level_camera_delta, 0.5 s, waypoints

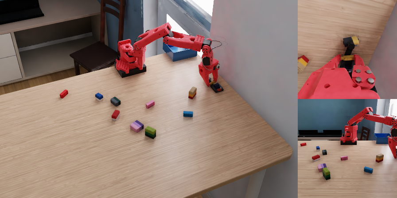R 226 842 1098, 16 99 -5, 81 -11 57, 26. Camera 857, 0 64 77, 100 0 0

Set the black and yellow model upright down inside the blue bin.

R497454511500500500474
